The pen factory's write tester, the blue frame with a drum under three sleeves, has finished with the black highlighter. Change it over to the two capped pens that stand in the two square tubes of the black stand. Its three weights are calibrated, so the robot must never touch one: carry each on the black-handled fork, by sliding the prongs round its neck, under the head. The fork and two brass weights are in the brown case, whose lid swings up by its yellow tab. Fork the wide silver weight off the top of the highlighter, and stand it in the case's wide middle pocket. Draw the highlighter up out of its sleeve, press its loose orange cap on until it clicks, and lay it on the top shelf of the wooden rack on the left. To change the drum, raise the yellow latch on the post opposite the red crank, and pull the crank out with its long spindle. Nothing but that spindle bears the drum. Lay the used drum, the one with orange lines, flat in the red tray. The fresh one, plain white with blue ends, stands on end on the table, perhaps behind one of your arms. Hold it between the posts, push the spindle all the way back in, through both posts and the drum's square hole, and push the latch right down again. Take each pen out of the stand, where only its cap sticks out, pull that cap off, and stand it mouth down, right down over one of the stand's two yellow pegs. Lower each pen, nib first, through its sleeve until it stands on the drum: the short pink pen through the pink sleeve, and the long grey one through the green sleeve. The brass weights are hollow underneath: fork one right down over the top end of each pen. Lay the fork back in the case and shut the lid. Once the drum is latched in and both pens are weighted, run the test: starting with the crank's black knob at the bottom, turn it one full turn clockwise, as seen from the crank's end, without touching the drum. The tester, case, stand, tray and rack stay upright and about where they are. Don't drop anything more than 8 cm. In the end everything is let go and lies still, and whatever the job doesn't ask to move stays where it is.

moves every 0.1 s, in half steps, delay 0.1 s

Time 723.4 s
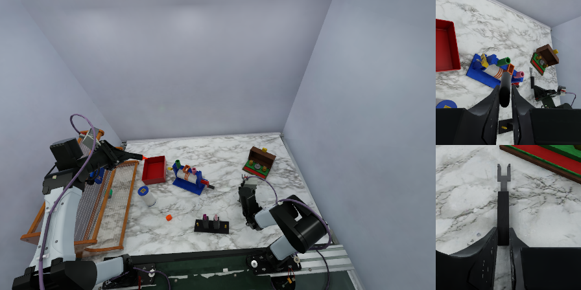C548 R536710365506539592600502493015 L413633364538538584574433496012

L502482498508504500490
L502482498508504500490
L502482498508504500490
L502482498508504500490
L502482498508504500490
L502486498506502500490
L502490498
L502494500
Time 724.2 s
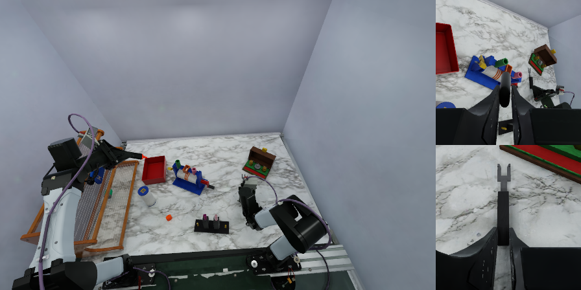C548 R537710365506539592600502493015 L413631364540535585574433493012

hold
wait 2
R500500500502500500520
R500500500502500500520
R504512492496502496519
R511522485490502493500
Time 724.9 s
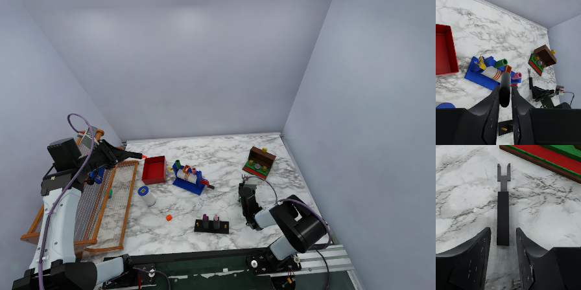C548 R537710365506539592600501493033 L413631364540535585574433493012

R512502475485500489500
R512478469483498485500
R490438473491486487500
R463410484499476490500
R436420492501464490500
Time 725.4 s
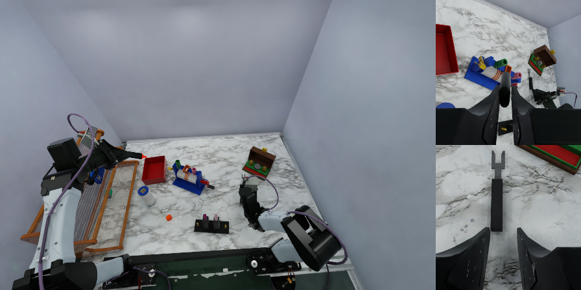C548 R537705360505545589600496497034 L413630364540535585574433493012

R422442493501456490500
R419470487495452486500
R417480485495450486500
R413472489497450488500
R410466493501450490500
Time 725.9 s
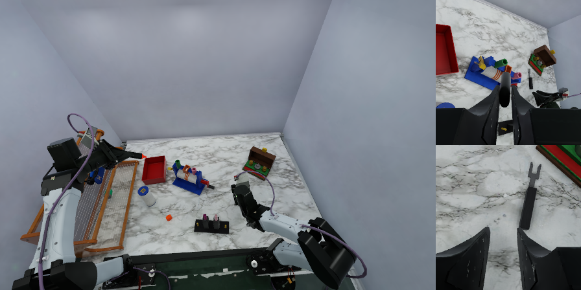C548 R526701357487548587597490520034 L413630364540535585574433493012

R410470491499448488500
R409476487497446486500
R407480482495444484500
R407482482495442484500
R407482480495442484500
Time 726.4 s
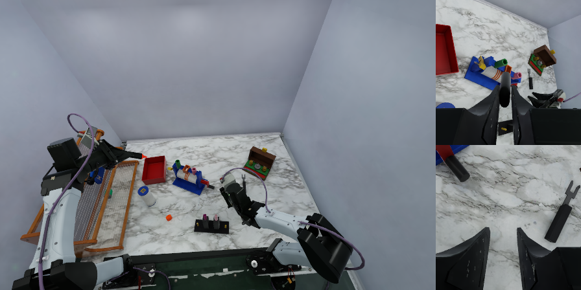C548 R513699354468555577586483548034 L413630364540535585574433493012

R407482478493442484500
R407480476493442484500
R405480476493442486500
R407482474493442486500
R409484473493440486500
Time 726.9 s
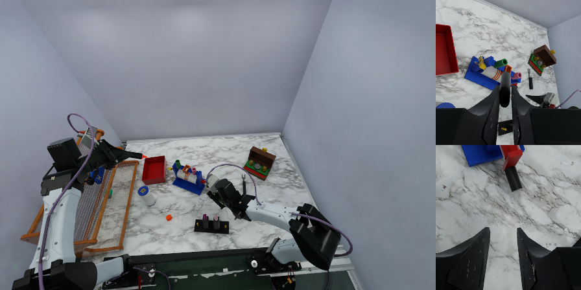C548 R499699351453564561565478573034 L413630364540535585574433493012

R410484471493440486500
R410484469493440486500
R410484467493440486500
R412486467493440486500
R414486465491440485500
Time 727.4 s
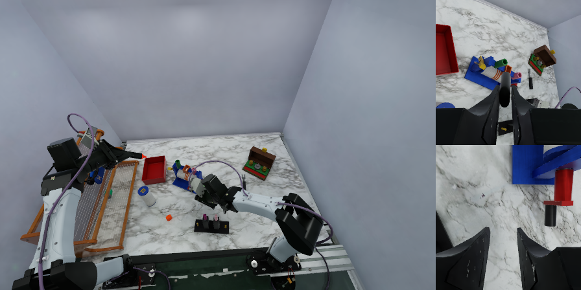C548 R485698347445574539536478591034 L413630364540535585574433493012

R416488465491440485500
R416488461491438483500
R418488459489438483500
R420490457489438483500
R423490455487440483500
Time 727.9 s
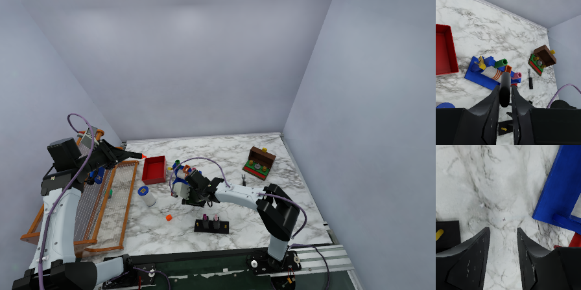C548 R470698343445582517503481598034 L413630364540535585574433493012

R427492454487440483500
R429492452485438483500
R431494450485438483500
R435494448485438481500
R459496451487454485500
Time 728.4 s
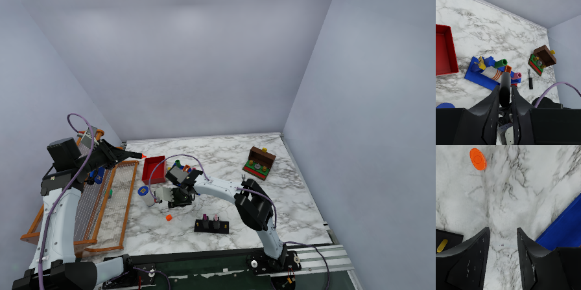C548 R455697340452588496470488595034 L413630364540534585574433493012

R467498450487458485500
R475498452485462485500
R464494460487462489500
R472496462488468491500
R491508457488476491500
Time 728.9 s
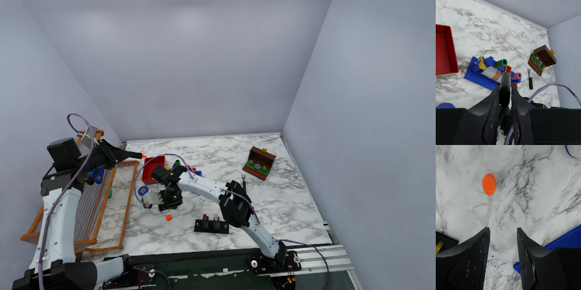C548 R446697337461591484450494586034 L413630364540534585574433493012

R496510460488484495500
R490508465490488499500
R484510471492490502500
R480512471492490502500
R478512471492490502500
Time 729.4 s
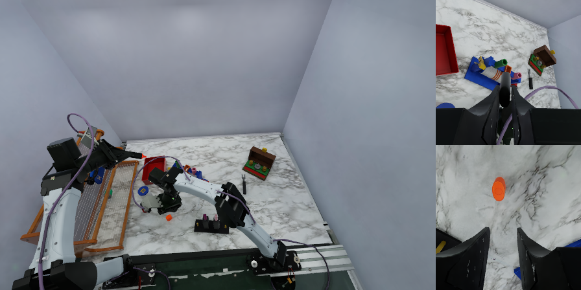C548 R446700334467592479444499583034 L413630364540534585574433493012

R478508473494490504500
R479500475494492506500
R483494477494492506500
R483494479494494506500
R485494479494494506500
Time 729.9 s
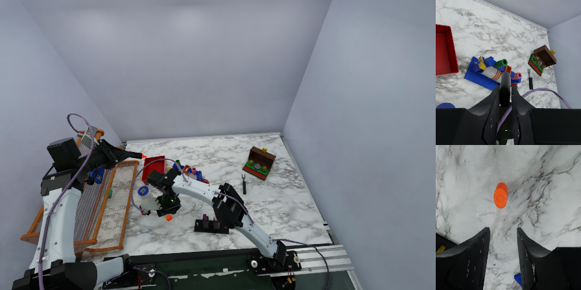C548 R445702333468592478443500582034 L413630364539534585574433493012

R485494481494494506500
R485494481494494506500
R485494479494494506500
R485494481494494506500
R485494479494494506500
R485494479494494506500
R485494481494494506500
R485494481494494506500
R485494481494494506500
R485494481494494506500
R485494481494494506500
R485494483496494506500
R489494485498494504500
R495498490
R496498496
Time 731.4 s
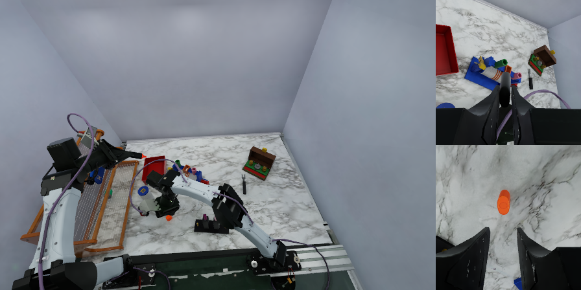C548 R444702331467591475441500581034 L413630364539534585574433493012

hold
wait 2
R496510498500498500510
R492520494500496500510
R488530491500496500507
R485536489500494500500
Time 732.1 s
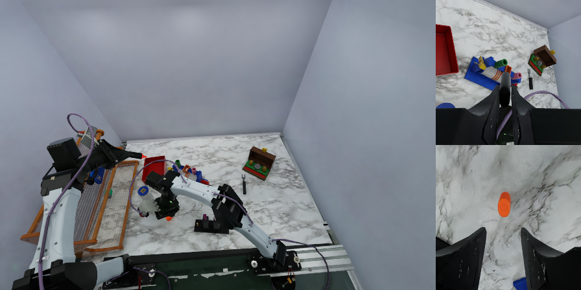C548 R443703331467591475440501580043 L413630364539534585574433493012

R486530493
R488530495
R490526495
R488524495
R492522496
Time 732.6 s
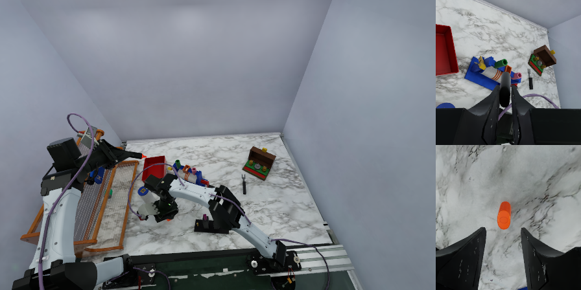C548 R441706329468591474438500579044 L413630364539534585574433493012

R496530494
R498534494
R498538492
R498536492
R500530492
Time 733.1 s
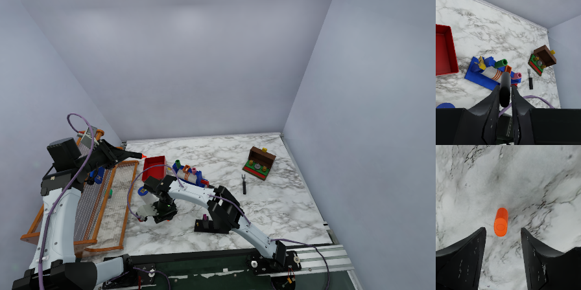C548 R439708329467591474438499578044 L413630364539534585574433493012

R500522494
R502518496
R504518498
R504518498
R504518498
R504518498
R504518498
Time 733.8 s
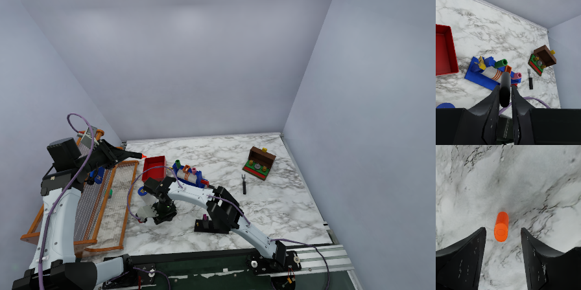C548 R439709328467591474437499578044 L413630364539534585574433493012

R504516496
R504512498
R502506498
hold
hold
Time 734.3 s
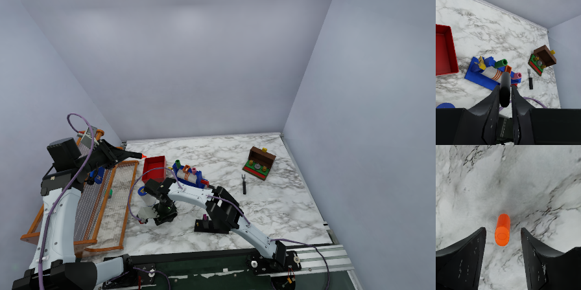C548 R439712328467591474437500578044 L413630364539534585574433493012

hold
hold
R502498500498502500460
R500496500500502500460
R500496500500502500469
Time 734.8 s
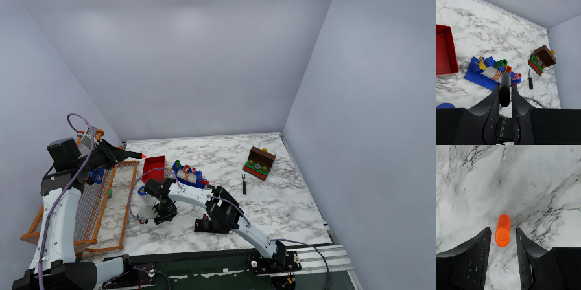C548 R440712328468591474438500578024 L413630364539534585574433493012

R500496500500502500484
R500496500500502500484
R500496500500500500484
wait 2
R508498496498500496490
R516498493496500492490
R517470487492502494490
R517440481488504493490
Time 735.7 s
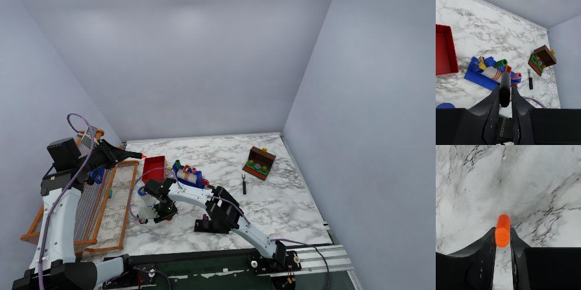C548 R440712328468591474438501579017 L413630364539534585574433493012

R509410488482512505490
R494388500477520519490
R496408504479520519490
R511406519477526521490
R520396529476530525490
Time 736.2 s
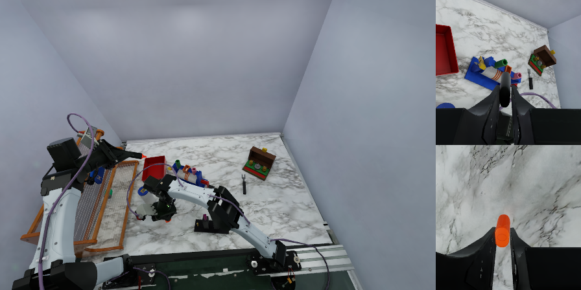C548 R440706325466588466443509582017 L413630364539534585574433493012

R532394532472534526490
R538400534470536526490
R536410530470536526490
R537420526471536524490
R531422520468536526490
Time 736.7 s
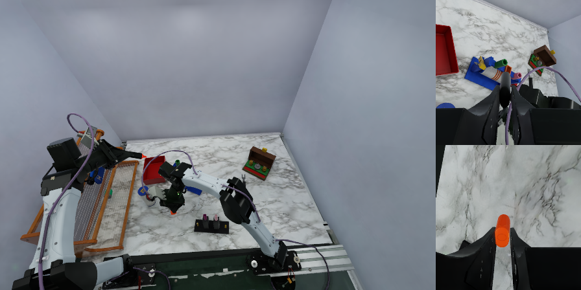C548 R449697331452578461461521590017 L413630364539534585574433493012

R525416518466538530490
R521412521466538532490
R519408523466540534490
R519408525468540534490
R521410523466538534490
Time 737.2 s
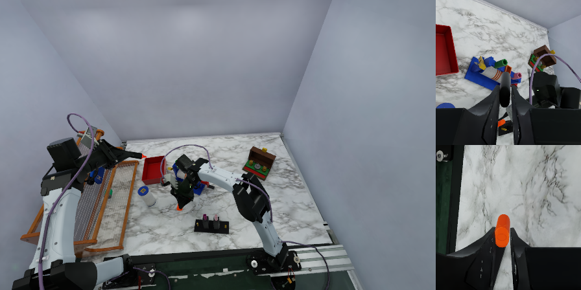C548 R457691334436565459481539590017 L413630364539534585574433493012

R521408525466538532490
R520408527468538534490
R523410525468538532490 L519512491497504488490
R525410526468538532490 L537524480496506474490
R522408527470538532490 L558536471492510459490
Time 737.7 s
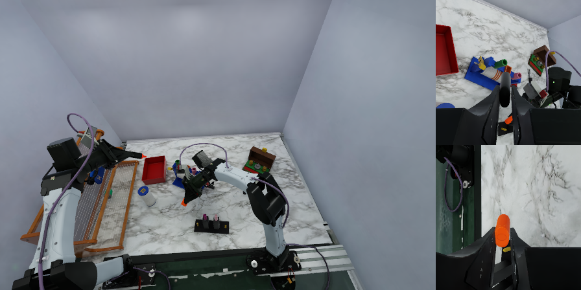C548 R463683337420548465499558581017 L413631364540534585573432493012

R524408529470538532490 L572544460489512449490
R526408530470538532490 L585532457493514444490
R526408532472538532490 L587524459495516442490
R528408534472538532490 L585522459495516442490
R528408534474538533490 L582520461495516442490
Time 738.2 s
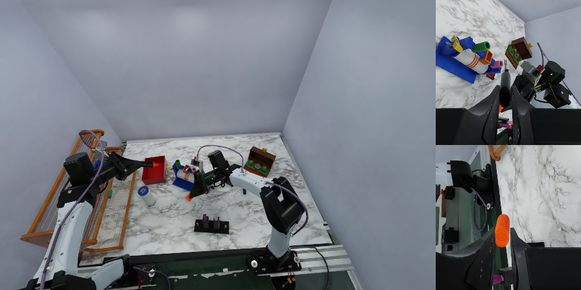C548 R470675340407530479511578562017 L426641358553526581548412497012

R530408534474540533490 L580520461495514442490
R532408534474540531490 L578520461495514442490
R534408534474540531490 L578518461495512442490
R536408538476542529490 L576516460497512442490
R538414540474544527490 L574506470499508450490
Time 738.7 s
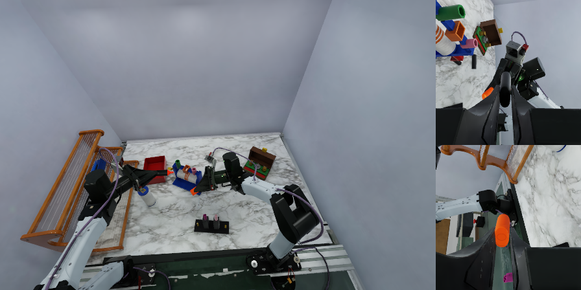C548 R476668343402517493513590541017 L439649352564514576520402501012

R538416542474546527490 L569498480500504460490
R540418542474548527490 L560484494506498474490
R540420542474550525490 L556486503505496484490
R542420543474550525490 L532496508503492490490
R543422545474550525490 L511510511498492494490
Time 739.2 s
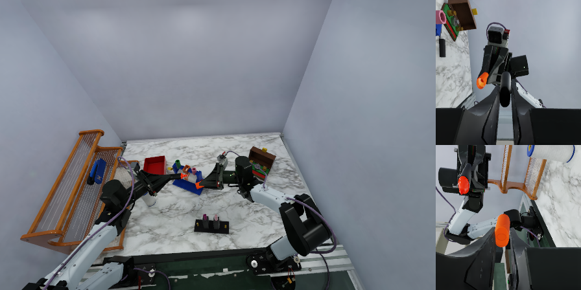C548 R482660346401508513510598517017 L454648348571500571502400499012

R534436540485540519490 L495512510496490496490
R520442537483540519490 L494514506496492498490
R506446534483538517490 L496516502496494500490
R502454528489534515490 L498516500
R495458522497524512490 L498516498
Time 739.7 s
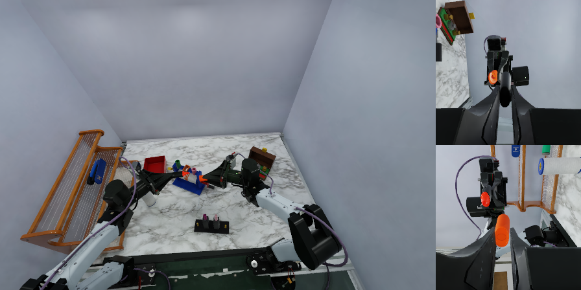C548 R485653349405504531503600497017 L454647349568499573500400499012

R493466520504520508490 L500518498
R491470517508516506490 L500518496
R489472515510514507490 L500516496
R487472515510512507490 L500516496
R487472517510512507490 L500518496
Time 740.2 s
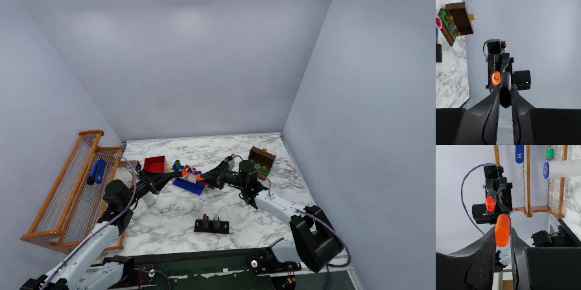C548 R483652349406504534502600494017 L454647350568499574500400499012

R491470519512512505490 L500518496
R495470522512512507490 L500518496
R501466522514512507490 L500518496
R501466522514512507490 L500518496
R501464520514510507490 L500516496
